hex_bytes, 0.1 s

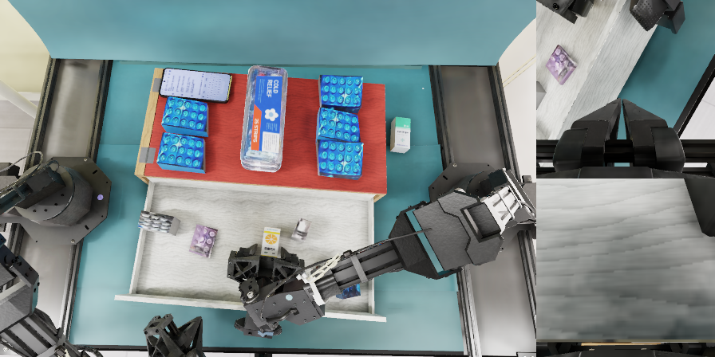R 6 781 56, 7 86 50, -99 1 12, 49. L -139 758 -90, 35 73 59, 43 43 -79, 0. Camera 806, 1 96 28, 100 -1 0

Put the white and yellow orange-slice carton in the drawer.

75278F78B7EE8228071C2800800800800800800FFF
